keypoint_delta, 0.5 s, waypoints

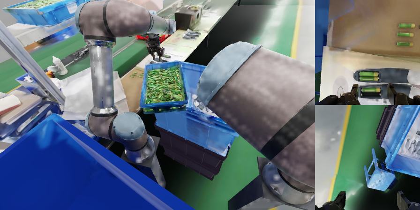R 561 265 502, 11 89 44, -96 -2 27, 87. L -85 575 1024, 0 100 0, -86 0 52, 52. Camera 670, -10 73 68, 99 14 0

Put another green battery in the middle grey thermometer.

R500500500504500499496500501 L349553490455489452459491440
